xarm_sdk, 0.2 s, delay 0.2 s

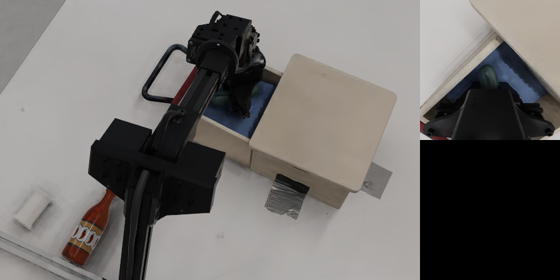R 375 49 52, 0 -4 -100, -71 -71 3, 21. Camera -9 -109 867, 35 18 -92, 45 -89 0
arm.set_servo_cartesian([374.9, 48.7, 52.5, 178.1, -1.7, -45.0])
arm.set_gripper_position(354)

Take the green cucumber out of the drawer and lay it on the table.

arm.set_servo_cartesian([374.9, 49.6, 65.2, 178.2, -1.7, -45.2])
arm.set_gripper_position(195)
